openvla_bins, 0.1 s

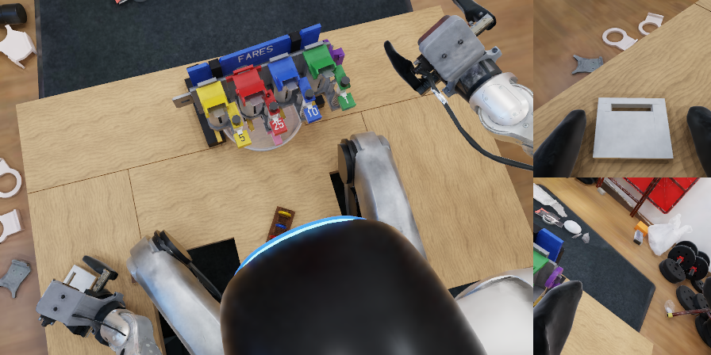R 200 -203 533, -43 -78 46, 68 -61 -41, 85. L -341 192 729, -76 -30 58, 48 -85 20, 79. Camera 942, 0 -22 -97

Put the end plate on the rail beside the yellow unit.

128 128 128 128 128 128 255 127 128 129 128 128 128 240
